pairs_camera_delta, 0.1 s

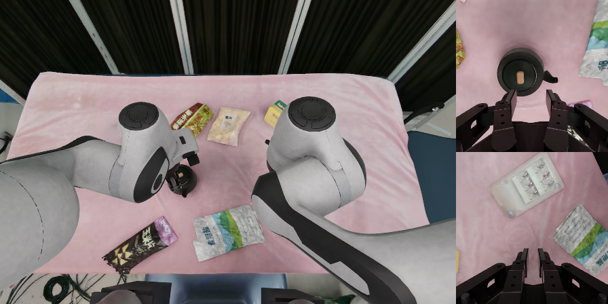R 124 68 692, 0 38 92, -53 78 -32, 14. L -158 72 760, 0 42 91, 41 83 -38, 40. Camera 851, 1 -39 -92

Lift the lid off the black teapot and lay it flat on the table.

R: position x=-4 y=+0 z=+0 rotation rx=+0.0 ry=-0.7 rz=+0.2 grip=+1 | L: position x=+7 y=-19 z=+11 rotation rx=+1.9 ry=-1.7 rz=-2.6 grip=-1
